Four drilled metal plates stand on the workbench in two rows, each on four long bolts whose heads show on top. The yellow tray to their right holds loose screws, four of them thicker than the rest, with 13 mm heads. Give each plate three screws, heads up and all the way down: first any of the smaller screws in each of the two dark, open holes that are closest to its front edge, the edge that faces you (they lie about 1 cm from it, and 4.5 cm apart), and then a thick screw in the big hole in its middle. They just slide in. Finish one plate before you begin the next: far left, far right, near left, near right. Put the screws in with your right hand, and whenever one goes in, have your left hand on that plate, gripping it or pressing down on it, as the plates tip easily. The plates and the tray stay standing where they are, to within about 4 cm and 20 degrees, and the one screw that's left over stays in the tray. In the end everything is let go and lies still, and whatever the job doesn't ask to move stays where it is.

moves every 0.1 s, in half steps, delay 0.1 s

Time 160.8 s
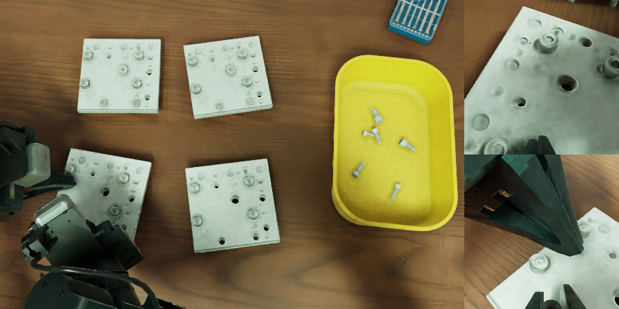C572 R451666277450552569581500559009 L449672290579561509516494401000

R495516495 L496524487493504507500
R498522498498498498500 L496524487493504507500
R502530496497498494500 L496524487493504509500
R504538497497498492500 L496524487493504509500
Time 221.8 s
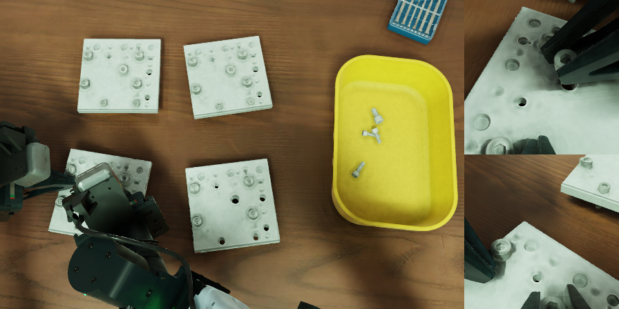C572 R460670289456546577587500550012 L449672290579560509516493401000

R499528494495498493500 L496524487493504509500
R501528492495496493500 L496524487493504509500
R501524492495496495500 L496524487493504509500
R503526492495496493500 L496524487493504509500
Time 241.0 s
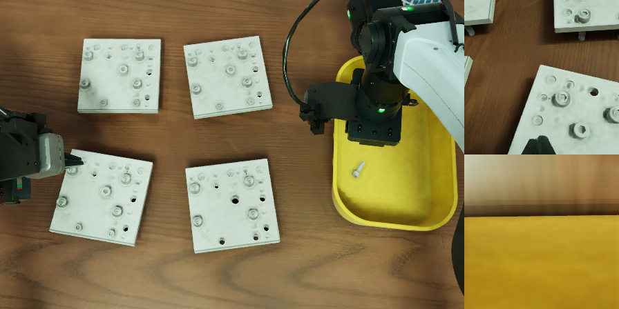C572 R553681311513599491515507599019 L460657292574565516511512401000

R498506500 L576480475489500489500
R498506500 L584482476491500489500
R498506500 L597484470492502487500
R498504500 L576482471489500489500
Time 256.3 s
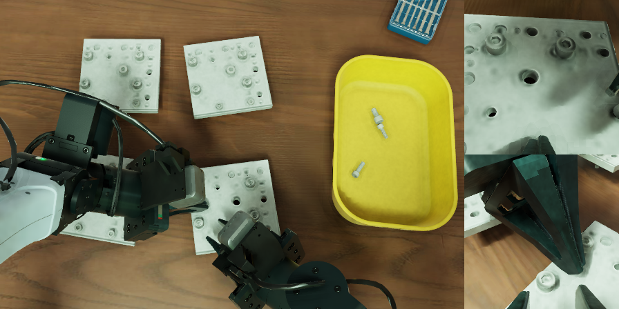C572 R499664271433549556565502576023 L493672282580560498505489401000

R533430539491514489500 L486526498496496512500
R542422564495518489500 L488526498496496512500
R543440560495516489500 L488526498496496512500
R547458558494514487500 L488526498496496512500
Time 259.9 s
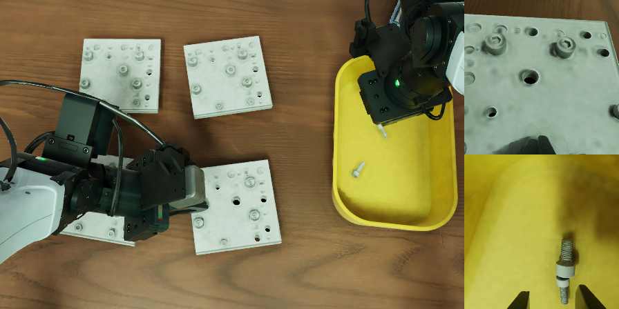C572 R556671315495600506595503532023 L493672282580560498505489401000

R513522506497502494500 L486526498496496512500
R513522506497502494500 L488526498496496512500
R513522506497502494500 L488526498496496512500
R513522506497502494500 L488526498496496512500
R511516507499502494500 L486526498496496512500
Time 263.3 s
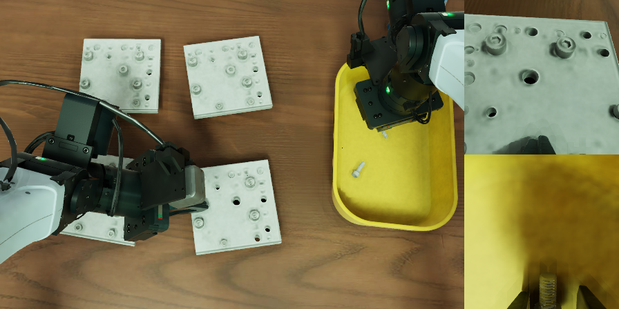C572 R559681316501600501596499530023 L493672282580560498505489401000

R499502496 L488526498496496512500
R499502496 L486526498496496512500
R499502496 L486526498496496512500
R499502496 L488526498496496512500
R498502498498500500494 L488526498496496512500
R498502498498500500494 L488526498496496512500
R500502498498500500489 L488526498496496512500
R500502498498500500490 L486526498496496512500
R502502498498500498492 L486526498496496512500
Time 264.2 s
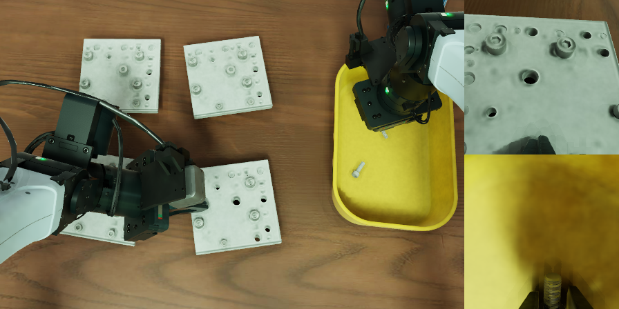C572 R558681316500600501595499530012 L493672282580560498505489401000

R502502498498500498493 L488526498496496512500
R502502498498502498495 L488526498496496512500
R502502500500502500495 L486526498496496512500
R501478508506500499504 L488526498496496512500
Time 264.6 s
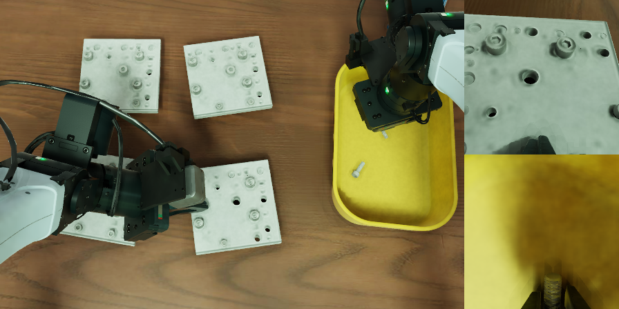C572 R558681316501600501595499530012 L493672282580560498505489401000

R500456512512500500500 L488526498496496512500
R500430518518500500500 L488526498496496512500
R499406524526500501500 L486526498496496512500
R495406526524514501500 L486526498496496512500
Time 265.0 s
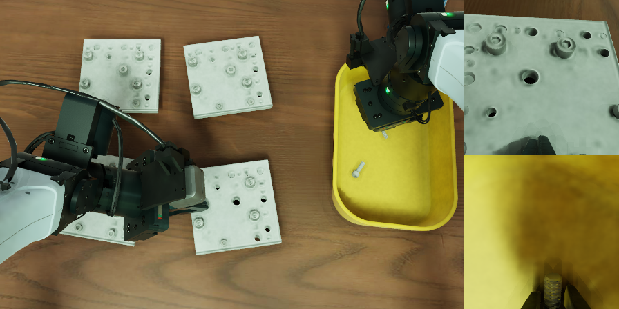C572 R559678317502600504595497530012 L493672282580560498505489401000

R495420524520526503500 L488526498496496512500
R493442519514540502500 L488526498496496512500
R493446525514548504500 L488526498496496512500
R492446529514554504500 L486526498496496512500
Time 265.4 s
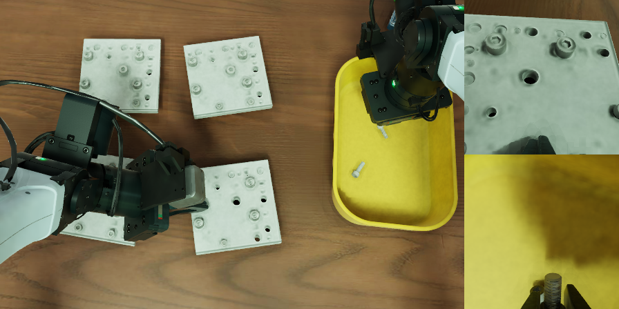C572 R560674316504600504599496516012 L493672282580560498505489401000

R490452529512556504500 L486526498496496512500
R490460527510558503500 L488526498496496512500
R489470525510558503500 L488526498496496512500
R489472525510558503500 L488526498496496512500
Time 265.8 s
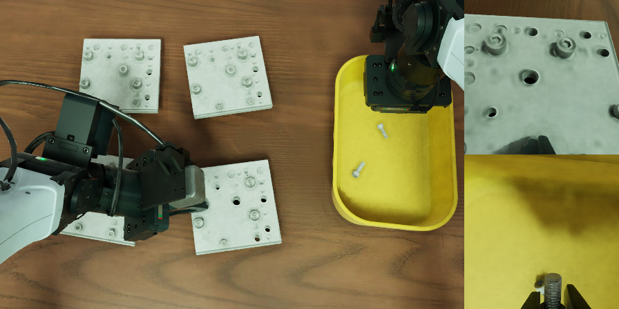C572 R559671317505600503599495490012 L493672282580560498505489401000

R491470525508558503500 L488526498496496512500
R491470525509560505500 L488526498496496512500
R490472527509560505500 L486526498496496512500
R489472525509560505500 L486526498496496512500
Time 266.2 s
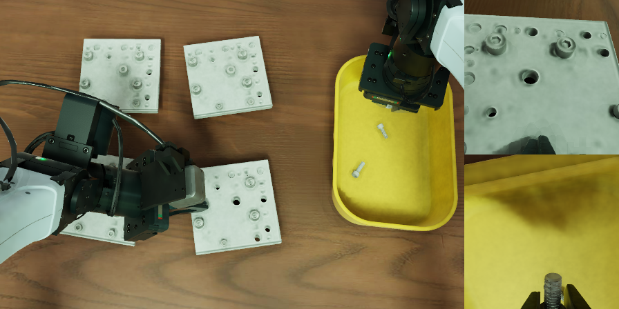C572 R558671318506600499591494460012 L493672282580560498505489401000

R489474525510558503500 L488526498496496512500
R489476525510558503500 L488526498496496512500
R489476525509558505500 L486526498496496512500
R489478525509560505500 L488526498496496512500
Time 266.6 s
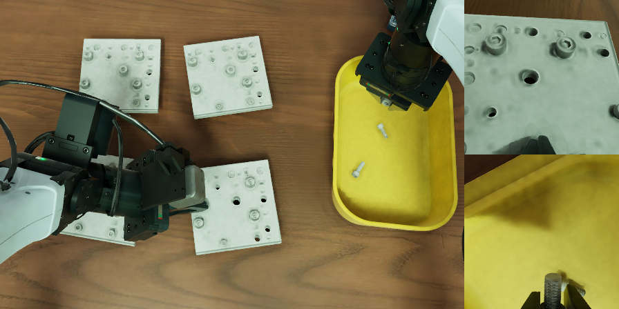C572 R557671319505600496577494437012 L493672282580560498505489401000

R489478523511560505500 L488526498496496512500
R487480521511560505500 L488526498496496512500
R487480521509560507500 L486526498496496512500
R487480521509560507500 L486526498496496512500
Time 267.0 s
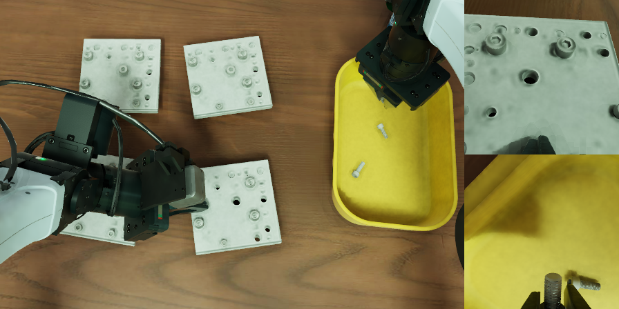C572 R557671320505600495560493420012 L493672282580560498505489401000

R485482522511560509500 L488526498496496512500
R485480520511560509500 L488526498496496512500
R483480520511560509500 L486526498496496512500
R486480518509552509500 L486526498496496512500
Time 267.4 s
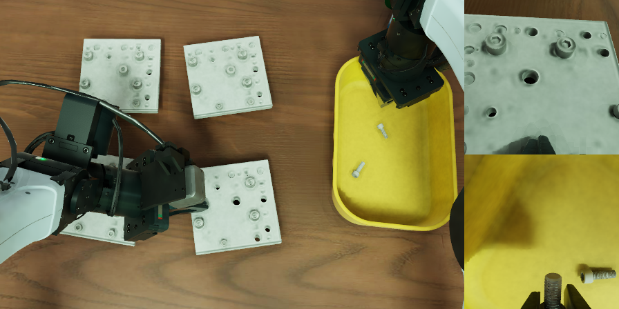C572 R556672321503600495537495407012 L493672282580560498505489401000

R486480518509544509500 L488526498496496512500
R488498515513530506500 L488526498496496512500
R491512511518518504500 L488526498496496512500
R492520501516512504500 L488526498496496512500
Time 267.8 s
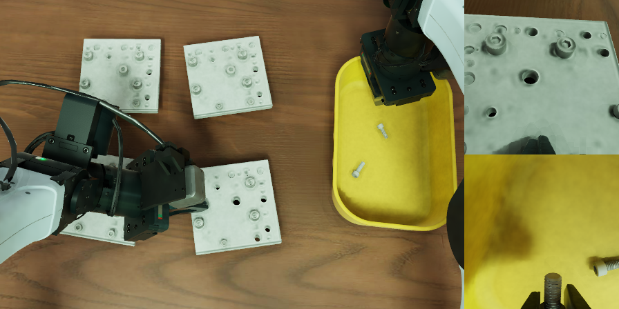C572 R555677322502600497522497402012 L493672282580560498505489401000

R494494499514508504500 L488526498496496512500
R493472509514506504500 L486526498496496512500
R493472509510504503500 L486526498496496512500
R493478509508504503500 L488526498496496512500
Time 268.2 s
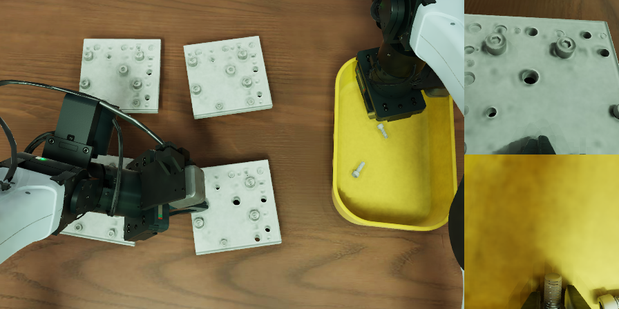C572 R555681320502600497520496402012 L493672282580560498505489401000

R493484507508504503500 L488526498496496512500
R493488507506504503500 L488526498496496512500
R495494505 L486526498496496512500
R495494505 L486526498496496512500
R494498503504504502500 L488526498496496512500
R494500503 L488526498496496512500
R494500503 L488526498496496512500
R496500503 L488526498496496512500
R496500503 L486526498496496512500
R494500503 L488526498496496512500
R494500503 L488526498496496512500
R494500503 L486526498496496512500
R496500503 L486526498496496512500
R496500503 L488526498496496512500
R494500503502504502514 L488526498496496512500
R494500503502504502508 L488526498496496512500
R494500503 L486526498496496512500
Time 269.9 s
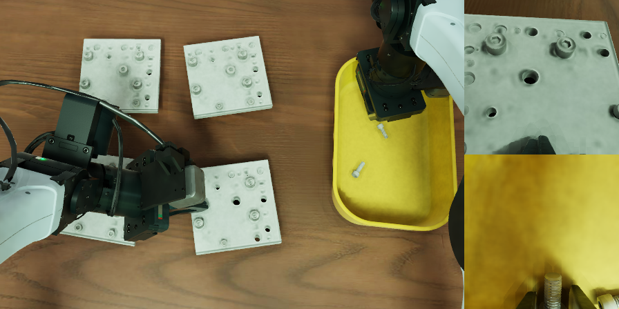C572 R555681320502600497520496402021 L493672282580560498505489401000

R496500503 L486526498496496512500
R496500503 L488526498496496512500
R496500503 L488526498496496512500
R496500503 L488526498496496512500
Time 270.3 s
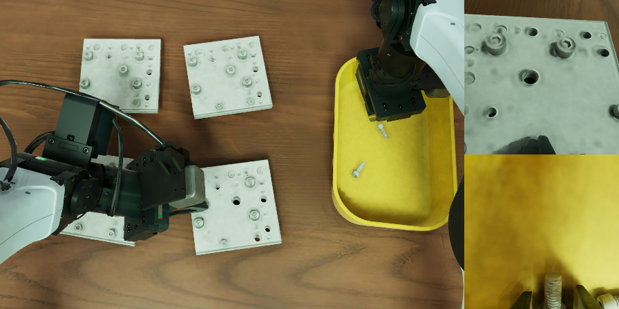C572 R555681320502600497518497402020 L493672282580560498505489401000

R497476508508500501500 L488526498496496512500
R500452512512496502500 L486526498496496512500
R500428516520496501500 L486526498496496512500
R499402522526496501500 L488526498496496512500
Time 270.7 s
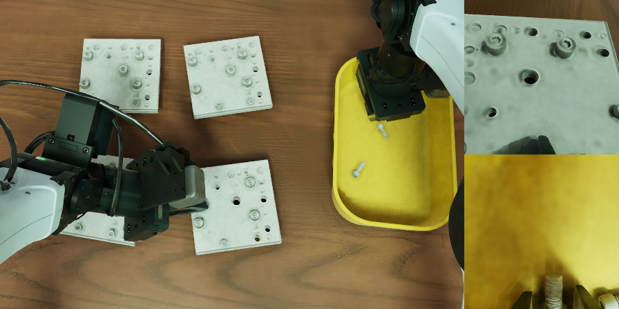C572 R555681320502600498518497402020 L493672282580560498505489401000

R499392524528496502500 L488526498496496512500
R499396524526496501500 L486526498496496512500
R498422518519454496500 L486526498496496512500
R498442514513410492500 L488526498496496512500
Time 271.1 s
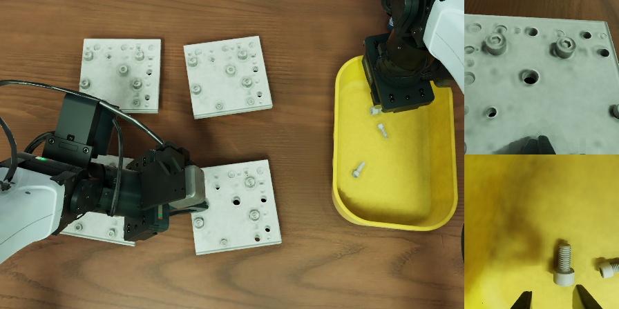C572 R555672322501600506521505402020 L493672282580560498505489401000

R501450510510376487500 L488526498496496512500
R503452508506358485500 L488526498496496512500
R503452508506350483500 L488526498496496512500
R501450510506346483500 L486526498496496512500
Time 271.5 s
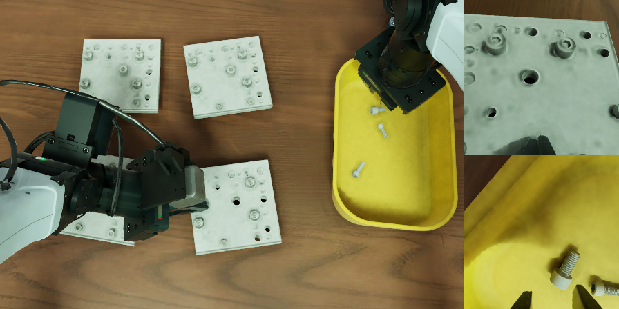C572 R556672321502600506579502439020 L493672282580560498505489401000

R501450508506344483500 L486526498496496512500
R499450510508342485500 L488526498496496512500
R497450510508342485500 L488526498496496512500
R497450510506340485500 L486526498496496512500
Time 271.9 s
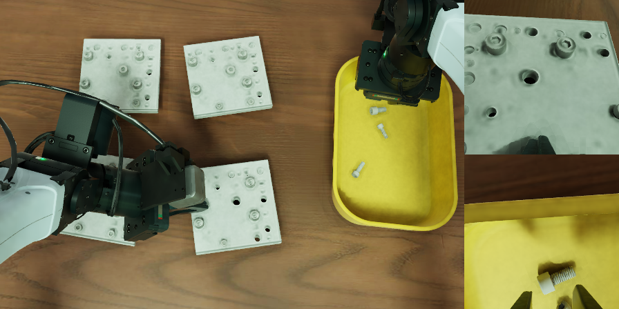C572 R557672321504600506600496500020 L493672282580560498505489401000

R499460494505384493500 L486526498496496512500
R503470480506428501500 L488526498496496512500
R504466484507464505500 L488526498496496512500
R505468489507480507500 L486526498496496512500
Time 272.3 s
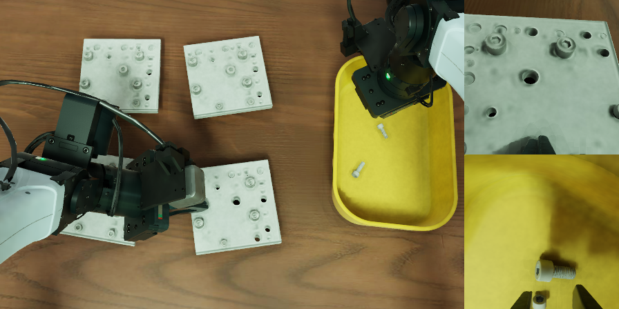C572 R558674317504600503590495544020 L493672282580560498505489401000

R505468493509488509500 L488526498496496512500
R504472488507492509500 L488526498496496512500
R503470490509496509500 L486526498496496512500
R501468496509496507500 L488526498496496512500
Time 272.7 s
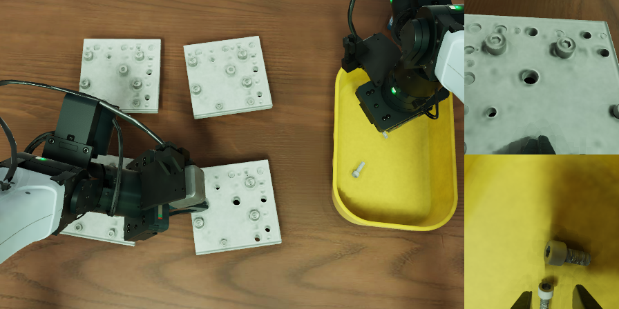C572 R559677314502600501588498547020 L493672282580560498505489401000

R500464500511496507500 L488526498496496512500
R501464504511496507500 L488526498496496512500
R501468504509498507500 L486526498496496512500
R501470506509498507500 L486526498496496512500
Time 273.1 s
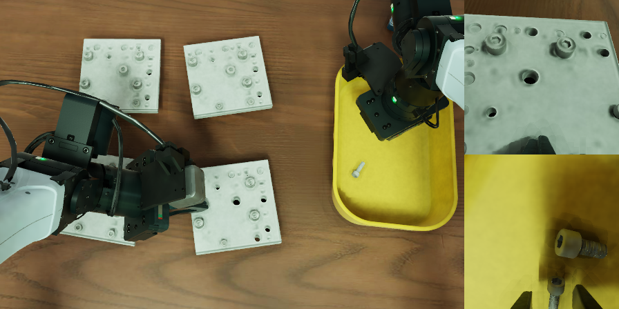C572 R559678312501600500588499547020 L493672282580560498505489401000

R501468508509498507500 L488526498496496512500
R501466510509498507500 L488526498496496512500
R500464512509498507500 L488526498496496512500
R500464512509498505500 L486526498496496512500
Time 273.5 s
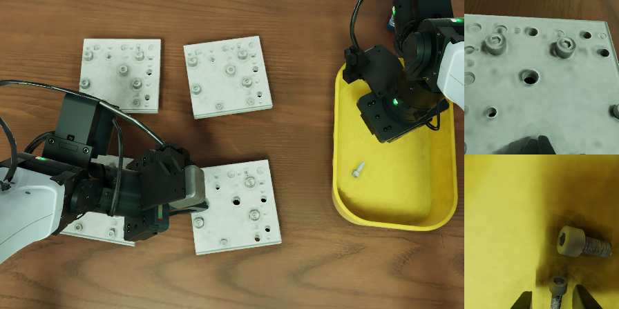C572 R559679312500600500588500547020 L493672282580560498505489401000

R500464512509496505500 L486526498496496512500
R500464512509496505500 L488526498496496512500
R500464512509498505500 L488526498496496512500
R499470510510498503500 L488526498496496512500
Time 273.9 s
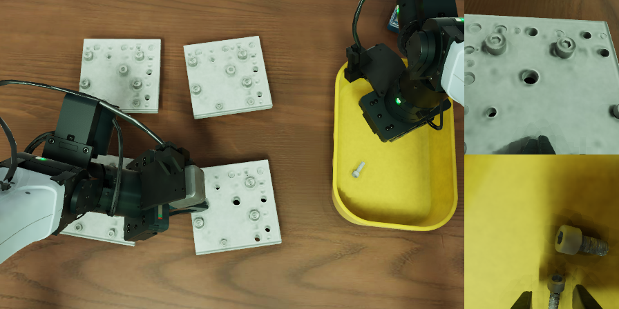C572 R559676312498600502588501547020 L493672282580560498505489401000

R499482508506498501500 L486526498496496512500
R499492504 L486526498496496512500
L488526498496496512500
L488526498496496512500
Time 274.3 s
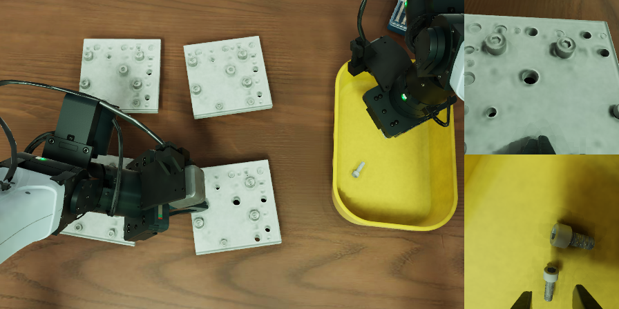C572 R559674313498600504588500548020 L493672282580560498505489401000

R501508506500504500500 L486526498496496512500
R501518506500508500500 L486526498496496512500
R501528504498510500500 L488526498496496512500
R501534504496510499500 L488526498496496512500
R502538498492510501500 L488526498496496512500
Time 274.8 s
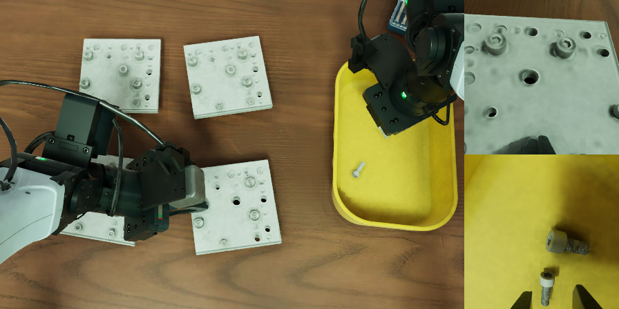C572 R559674314498600506588499547020 L493672282580560498505489401000

R503544494490508501500 L488526498496496512500
R503544494490506499500 L486526498496496512500
R501540494492506499500 L486526498496496512500
R501540494492506499500 L488526498496496512500
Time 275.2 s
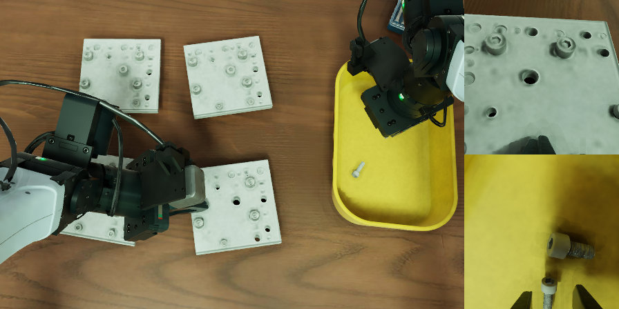C572 R559676314497600504589501546020 L493672282580560498505489401000

R501540492490504499500 L488526498496496512500
R501540492490504499500 L486526498496496512500
R501536492492504499500 L488526498496496512500
R501530494494504499500 L488526498496496512500
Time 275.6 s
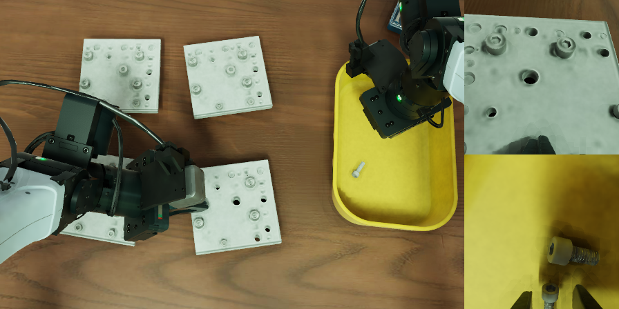C572 R559678313497600502589501545020 L493672282580560498505489401000

R501528494494504499500 L486526498496496512500
R501528494494504499500 L488526498496496512500
R501528494494504499500 L488526498496496512500
R501524494494504499500 L486526498496496512500
R501518494 L486526498496496512500
